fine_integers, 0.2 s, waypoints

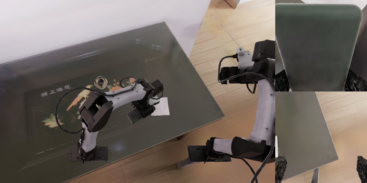R 272 -352 309, 47 1 -88, 1 -100 -1, 94. L 219 34 50, -4 6 -100, -82 -57 1, 67. Camera -127 43 932, 47 1 -88, 0 -100 -2
27245,-35201,30936,-30382,-52,-7676,9400,21861,3442,4985,-27528,14504,1020,6689

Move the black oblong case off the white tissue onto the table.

27238,-35198,30937,-30382,-52,-7674,9400,22059,5133,6192,-25613,18142,154,5664
